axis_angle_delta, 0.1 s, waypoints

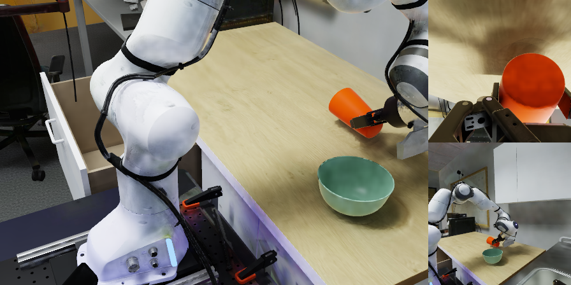R 587 51 47, 3 79 -62, -100 3 0, 66. Camera -209 -665 642, 39 74 -55, 89 -46 0

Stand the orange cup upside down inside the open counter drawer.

position: -4.5 -4.4 9.0; rotation: 0.76 -0.02 -0.65 9.3; gripper: 2.6
